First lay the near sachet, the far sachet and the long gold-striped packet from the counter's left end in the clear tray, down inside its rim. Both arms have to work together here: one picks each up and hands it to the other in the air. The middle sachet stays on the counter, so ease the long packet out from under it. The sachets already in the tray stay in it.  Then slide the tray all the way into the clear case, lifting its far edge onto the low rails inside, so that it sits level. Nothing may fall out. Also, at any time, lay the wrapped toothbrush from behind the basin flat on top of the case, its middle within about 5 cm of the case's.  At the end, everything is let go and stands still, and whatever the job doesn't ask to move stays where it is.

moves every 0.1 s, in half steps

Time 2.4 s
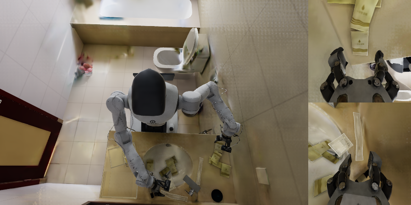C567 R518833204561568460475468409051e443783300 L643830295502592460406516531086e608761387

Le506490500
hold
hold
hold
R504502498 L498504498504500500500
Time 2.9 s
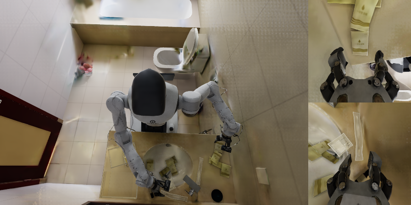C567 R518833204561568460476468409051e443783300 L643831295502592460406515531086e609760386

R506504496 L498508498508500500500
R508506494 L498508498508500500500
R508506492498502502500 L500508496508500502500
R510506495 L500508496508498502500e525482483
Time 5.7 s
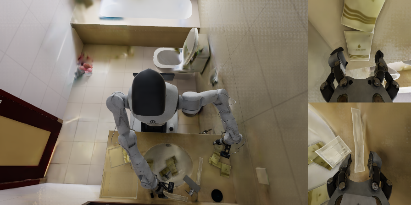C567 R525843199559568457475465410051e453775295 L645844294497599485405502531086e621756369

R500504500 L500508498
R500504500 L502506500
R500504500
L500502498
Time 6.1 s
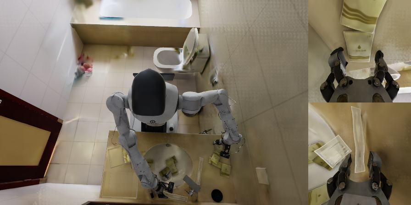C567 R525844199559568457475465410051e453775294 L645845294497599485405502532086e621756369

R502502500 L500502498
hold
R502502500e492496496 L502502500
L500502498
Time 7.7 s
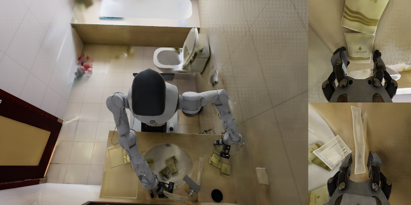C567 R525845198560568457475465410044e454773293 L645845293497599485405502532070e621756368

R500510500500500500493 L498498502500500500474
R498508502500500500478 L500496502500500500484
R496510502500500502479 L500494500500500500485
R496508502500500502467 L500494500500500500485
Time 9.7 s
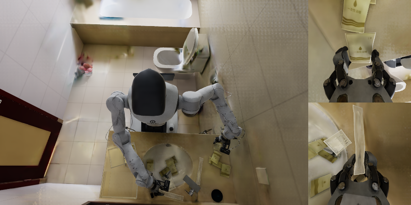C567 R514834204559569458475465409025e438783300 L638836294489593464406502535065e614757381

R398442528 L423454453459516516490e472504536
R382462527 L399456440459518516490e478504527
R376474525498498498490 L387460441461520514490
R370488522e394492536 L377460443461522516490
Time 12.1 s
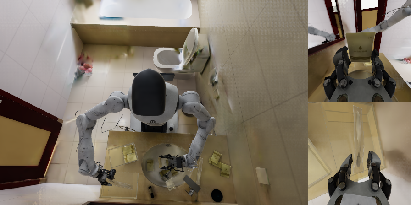C567 R420832221560568459477465409045e379763324 L510788256405468493492503600064e601782328

R504496498
R504496498
R504496500
R504498500
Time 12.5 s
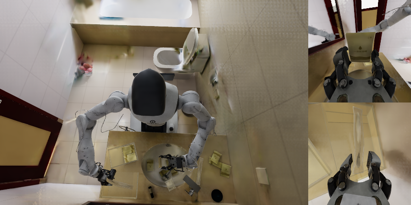C567 R420832221561568459478465409045e379763324 L509788256405468494492503600064e601782328

hold
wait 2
R494492504
R487482509
R483464519500498498500
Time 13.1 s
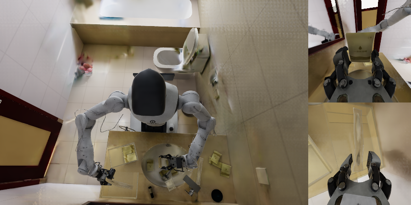C567 R419829222561568459478465409045e378761326 L509788256405468494492503600064e601782328

R484452527
R520442533503494490510
R558438540507488484510e483466513
R594436542509484479512e490474501
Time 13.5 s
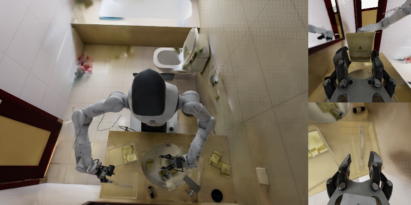C567 R426818229569564465479470407055e374756329 L509788256405468494492503600064e601782328

R608434543509482479507
R620434543510480475509
R620434543510480475506
R620434543509482477510
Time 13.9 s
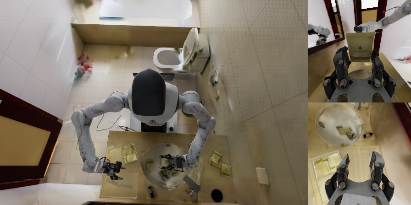C567 R449805238582552478487481403066e375755327 L509788256405468494492503600064e601782328

R620432545509482477507
R622432545510480475510
R622434543510480475506
R622434543510480475509e520506459
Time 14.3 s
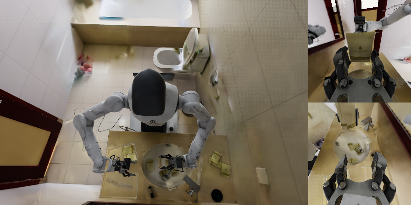C567 R474791246592537493497490401077e378758322 L509788256405468494492503600064e601782328

R620434543510482475506e525506455
R614436543509482477507
R610438543509482479500
R582454531507486484500
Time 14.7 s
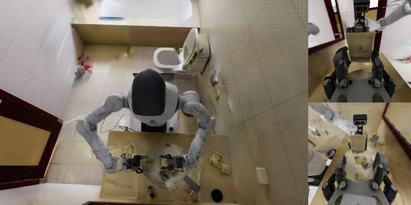C567 R494780254597523505506496400084e383760314 L509788256405468494492503600064e601782328

R557468523503490488500
R525486510500496494500
R510494505
hold
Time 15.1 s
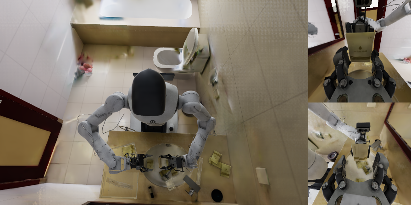C567 R501776257598519509510497401085e386761311 L509788256405468494492503600064e601782328

hold
R512500503
R520502503500502500500
R540508506500504500500
R554510507500506500500
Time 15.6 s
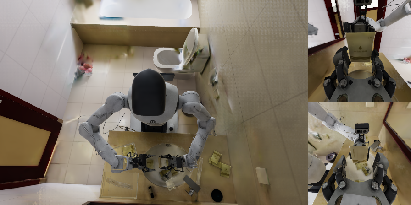C567 R507777256598518506506497400085e388763310 L509788256405468494492503600064e601782328

R553510511
R546508509500502500500
R532508504
R520504505
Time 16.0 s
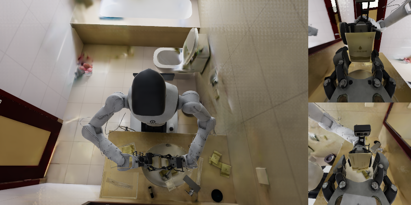C567 R515778257598518504505496400085e391765308 L509788256405468494492503600064e601782328

R508502502500500500464
R502502500500500500464
R500502500500500500475
R500502500500500500483
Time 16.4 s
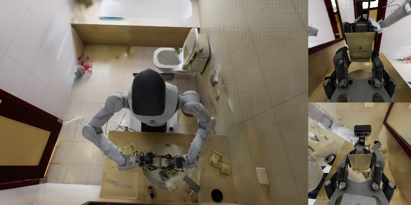C567 R515778257598518504505496400066e392766307 L509788255405468493492503600064e601782328

R500502500500500500483
R500502500500500500483
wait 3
Re498492496
Re498492496
hold
L500500500500500502524
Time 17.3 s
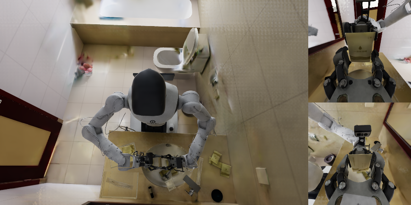C567 R516778257598518504505496400066e392765307 L510788256405468493492503600066e601782328

L500500500500500502524
L500502500500500500519
hold
hold
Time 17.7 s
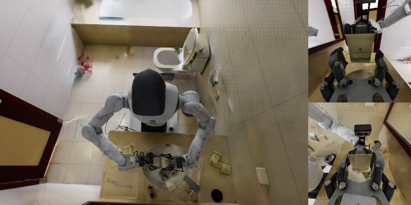C567 R516779257598518504505496400066e391765307 L509788256406468494492503600087e602782328

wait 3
L500500500
R490498501 L510502499
R480496501 L520506499e531470484
R452508503500498508490 L548516499502496494500e551454489
R430518504499496516490 L570524500505496488500
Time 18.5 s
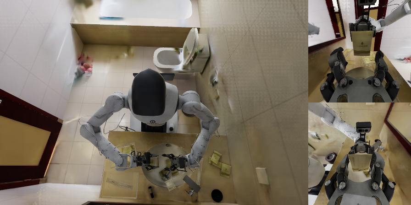C567 R509780258597522505506497400066e388762309 L516790255405470492491503600087e608776327

R408546502496496536490 L599526494513488477500
R397566508493494548490 L615530487522480467500
R391578512491492554490 L631530488524478459506e588382535
R389584513491492558490 L633530490527478458506e579368527
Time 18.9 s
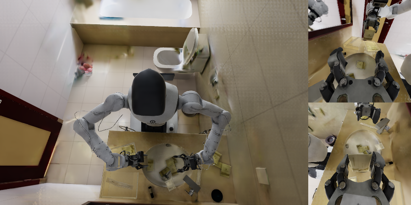C567 R487794260584553508512495401066e380754314 L541795252403494475476491597090e622759333

R389584513493492558490 L635534488527476454506
R389582513493492558490 L633532488527476454500
R389584513493492558490 L633534490527476454500
R389584515493492558490 L635532486527476456500
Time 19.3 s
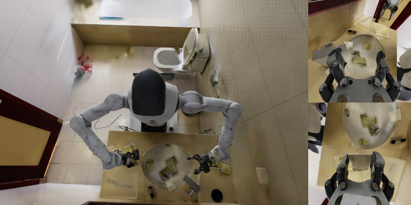C567 R462811262554584508519497402066e377749317 L569801250413531461455484588094e631736338

R389584515493492558490 L635532486527476456505
R391584516493490558490 L637528486527476456505
R395580516495490554490 L635530484527474458500
R401578516495492552490 L635532480525472457500
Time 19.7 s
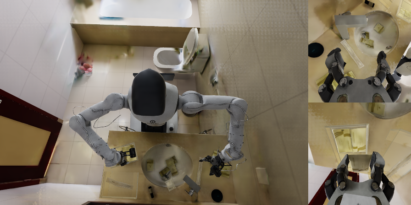C567 R438827264516599505525501403066e376748318 L597808248436564457435485574098e632726339

R427558514496494538490 L627546480525468457500
R455540515501496524490 L621556479524464459500
R480520507499498512490 L611570481524460461500
R494508504 L607574478522458463500
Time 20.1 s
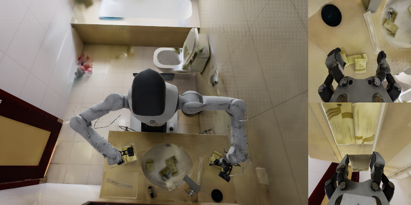C567 R430833266501600504527503404066e376749318 L623821245472587459414497552098e631730338

Re501482490 L599574480522460465500
Re501480490 L595570480522460467500
R496498498 L567550482515470477500
L541532484509480485500
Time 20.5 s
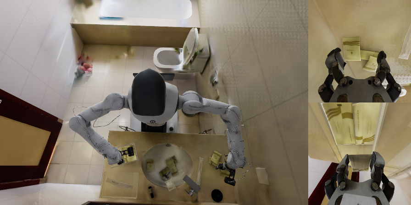C567 R430833266501600504527503404066e376747317 L640832242501595468405511530098e629743332

L520516493504490492500
L502506496
hold
hold
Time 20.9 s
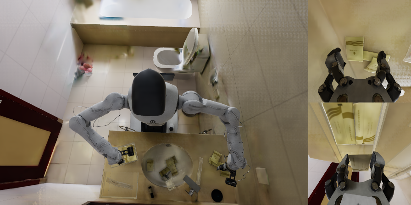C567 R430833266501600504527503404066e376747317 L642833242504595469405513528098e628745330

hold
hold
R500504500 L500506500504500502510
R500508500 L502508498510500503510
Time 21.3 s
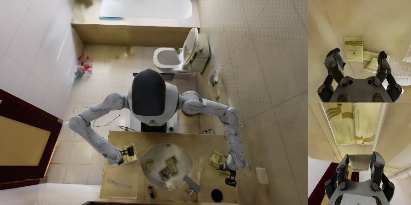C567 R430834266501600503528503404066e376747317 L642834242503596472405511528104e627746329

R498510500 L504510496512500501506
R498512500 L504508492510500501500
R498510500 L504508494508498502500
R500510502e503488490 L502508494508498502500
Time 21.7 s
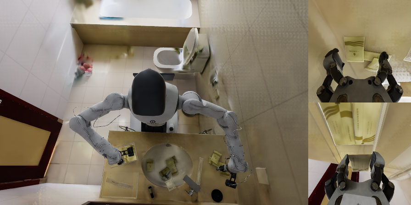C567 R429835266501600503527503404066e376747317 L643836241502598479405508528107e624750324

R500512502e503486488 L502510494510498501500
R496510498 L502510494510500501500
R496510498 L502510494508500502500
R498508500 L502506496506498502500
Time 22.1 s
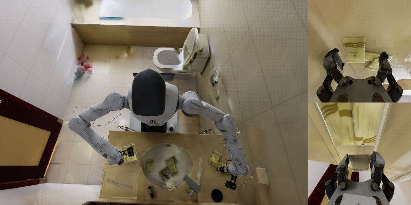C567 R429837266501600503527503404066e377745316 L643838241501599485404506529107e621753319

R500510502 L502508496506498500500
R500512500 L502508496506500500500
R500512500e505490488 L500510496506500502500
R500512502e505488488 L502510498506498500500
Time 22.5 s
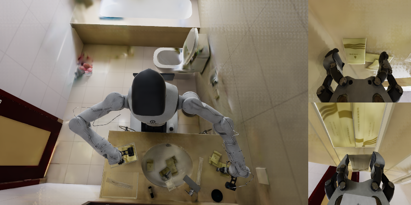C567 R429839266501600504527503404066e377745315 L644840240501599490404504528107e618754314

R496506498 L502508498
R498506498 L500508498504500500500
R500510498 L502510498
R500512500 L502512498504500502500
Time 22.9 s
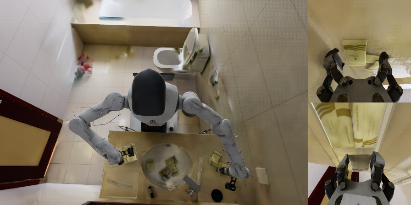C567 R429840265501600503527503404066e377744314 L644842240501600493404503528107e616755311

R498512502e505492488 L502512498
R500508502e505488488 L502506498
R498506498 L500506498502500500500
R498510496 L500510498
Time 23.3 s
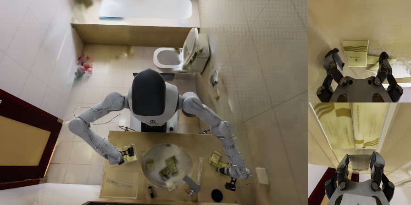C567 R429842266501600503527503404066e378743313 L645843240500600494404502528107e614756308

R498512498 L498512498
R500512502 L500510500
R500512502 L500510500
R500510502e505488488 L498508498
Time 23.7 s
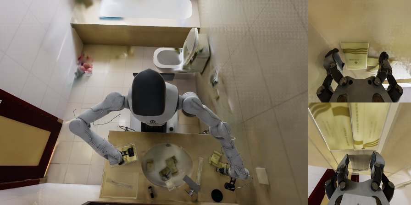C567 R429844266501600503527503404066e378744313 L645845240500600494404502528107e613756307

R500508502e505486486 L498506500
L500504498
L500504500
hold
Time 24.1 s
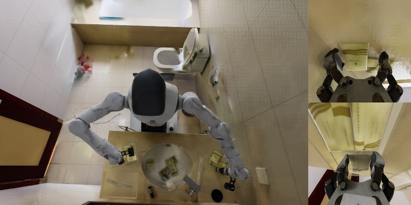C567 R429845266501600504527503404066e379742311 L645846240500600494404502528108e612757306

L500502498
L500504500
Re505484488
Re505482488 L498504500
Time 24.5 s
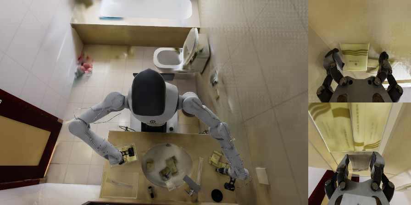C567 R429845266501600504527503404066e379741311 L645846240500600494404502528108e612757306

L500504500
L500504500
R500500500 L500500500
hold
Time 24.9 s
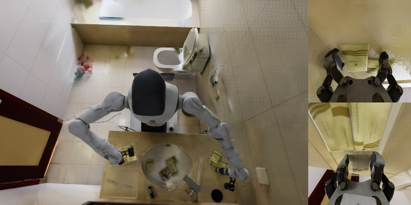C567 R429845266501600504527503404066e379740310 L645847240500600494404502528108e612757306

hold
hold
R502500500500500500514 L502496500
R502500500500500500513 L502490500
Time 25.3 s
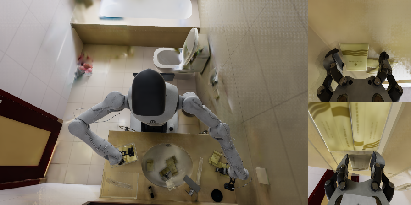C567 R429845266501600504527503404071e379740310 L645846240500600494404502528108e612757306

R500500500500500500510 L500488500
L500490498500500500460
L500494500500500500460
L500496498498500500460
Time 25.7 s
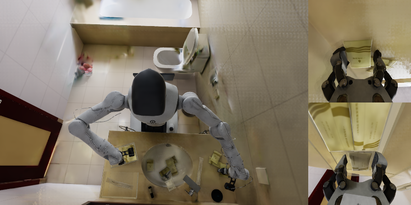C567 R429845266501600504527503404077e379740310 L645845240501600495404502528073e613756307

L500498498498500500473
Re502488494 L500498500500500500481
Re502488494 L498498498500500502482
L498498498500500502482
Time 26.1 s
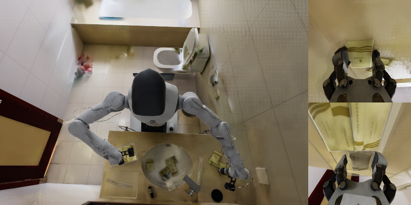C567 R429845266501600504527503404077e380738309 L645845240500600495404502528068e613756307

hold
hold
R500490500 L498490498496500502490
R500480500 L496482498492500502490
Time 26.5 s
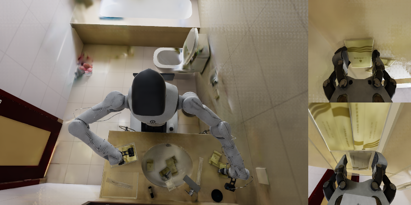C567 R429844266501600504527504404077e379738309 L644843239499600492404501528068e615755309

R504456498500500496500 L492464504484502505490
R508440498 L478450505477506509490
R537428488499502480500 L451434511475518513490
R563426486502504464500 L421428515475526517490
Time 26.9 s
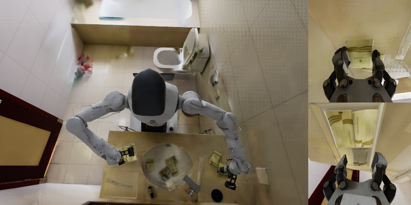C567 R434833266511599506527503404077e377735312 L636832239489596476406498535068e624749324

R589424481505506448500 L403424520477532521490
R605426478508506440500 L395422522477536521490
R610428477508508438506 L391420519477536521490
R609432481510508438506 L391422521477536521490
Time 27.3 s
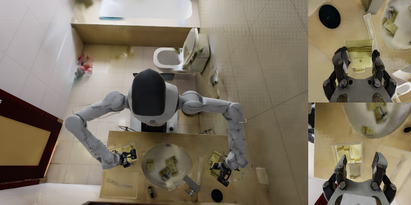C567 R457818262551585510522498403081e377735313 L615816241467587464418493557068e630735335

R613432483510508436505 L386428523476534525490
R613432481510508436500 L382434525476532529490
R611432483510508436500 L378448525476528537490
R611434483510506438500 L374458527475526543490
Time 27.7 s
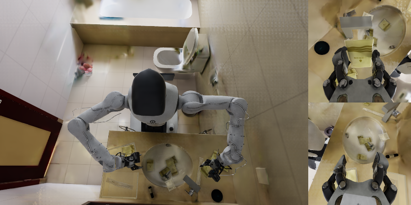C567 R482804259585552511515496401084e380741310 L590803244439567458435488575068e632726339

R605438484510506440500 L372464530475526545490
R601440486509506442500 L370462530475526547490
R575460492506504460500 L368462528475526549490
R552474495504502474500 L368460526475526549490
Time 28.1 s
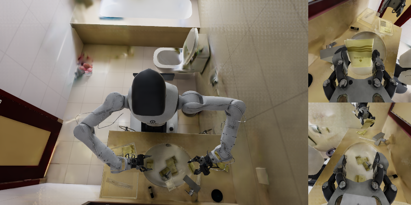C567 R500793256598520509510496401084e385748304 L563795248414534461455486588068e631733338

R524486497503502486500 L368458524475524549490
R508496498 L366456524475524549490e471626490
L366456524475526551490e453638483
L371452518475524553490
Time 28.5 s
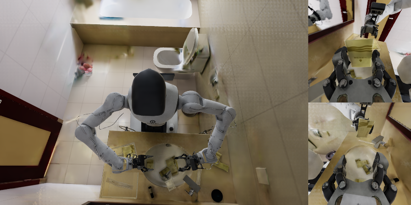C567 R502792256598516509509497401084e387749303 L535786253403496476476492597068e624756335

L377456517475522549490
Re502486492 L381456517475522547490
Re502486492 L413468511482516533490e439558452
L440478504489510523490e465522454
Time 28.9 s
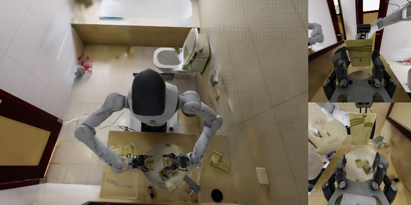C567 R503792256598516509509497400084e387748303 L514778256406466492490502599068e611774327

L474492500496504508490
L488500501
hold
hold
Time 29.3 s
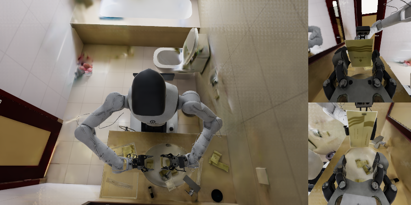C567 R503792256598516509509497400084e387748302 L511778256407464493491503600068e610774325

hold
hold
hold
R510500503502504500500
R520500503504508500500
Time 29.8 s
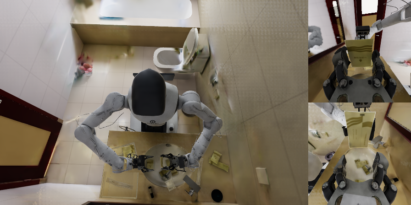C567 R504792255599516506507497400084e387748302 L511778256407464493491503600068e610774325

R537498512506512498500
R549498515508516498500
R551502519508510498500
R547502515506506498500
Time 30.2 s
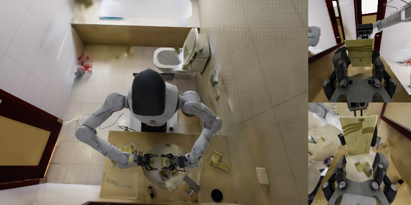C567 R513791256599515497497502400084e388749302 L511778256407464493491503600068e610774325

R532504508
R520502507
R508500502500500500466
R504500500500500500466
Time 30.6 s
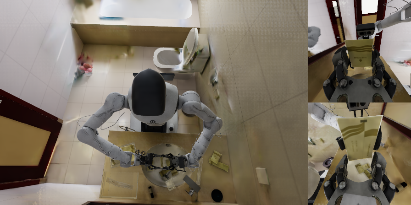C567 R516792257599514496496503400071e390750300 L511778256407464493491503600068e610774325

R500500500500500500477
R500500500500500500482
R500500500500500500483
R500500502500500500483
hold
R502500500
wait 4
L500500500500500500520
